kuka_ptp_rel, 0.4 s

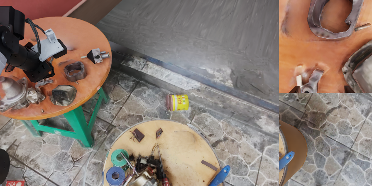R joints -14 77 97 -84 -6 -12, 274 -360 292, 45 0 -90, -1 -100 0, 98. L joints 1 136 144 -73 8 52, 548 300 169, 42 -13 -90, -73 -63 -25, 34. Camera 100 18 705, 55 -1 -83, -2 -100 0

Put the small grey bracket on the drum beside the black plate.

L: PTP_REL {A1 0.73, A2 1.51, A3 1.15, A4 -0.74, A5 0.25, A6 1.06}
L: GRIP(29.1)
